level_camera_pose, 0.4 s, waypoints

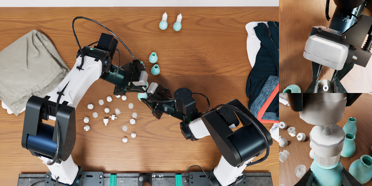R 23 836 280, -81 35 47, 50 2 86, 27. L 16 751 280, 79 59 -18, -18 -5 -98, 18. Camera 908, 1 94 33, 100 -1 0
R506709320419535547550502586027 L504688320579559482482495402018

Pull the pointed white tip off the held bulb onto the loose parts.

R506709320420536548551501586016 L497687316578561488486500401004
